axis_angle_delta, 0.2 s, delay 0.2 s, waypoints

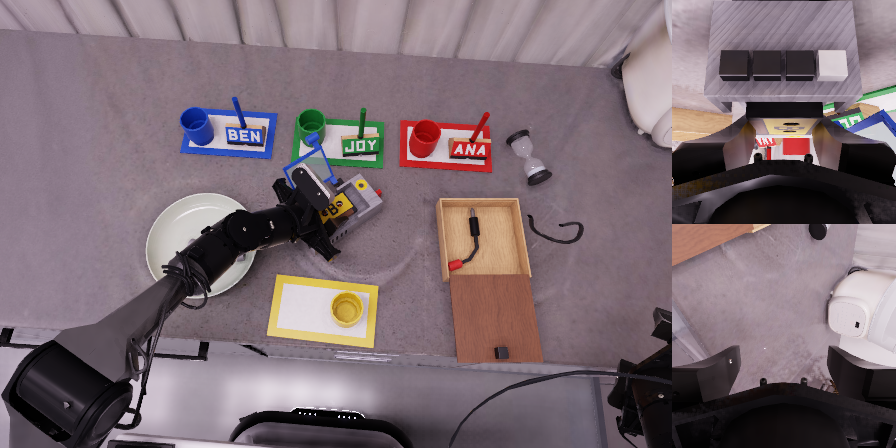R 225 -427 192, 67 -36 -64, 65 -13 75, 85. L 443 -8 57, 48 -59 -64, 78 63 0, 46. Camera 152 -26 762, 35 1 -94, 5 -100 1

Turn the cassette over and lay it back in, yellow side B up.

right position: 0.1 -0.1 0.0; rotation: 0.69 0.56 0.45 0.6; gripper: 8.6
left position: -0.1 0.0 -0.3; rotation: 0.26 0.79 -0.56 0.3; gripper: 0.0
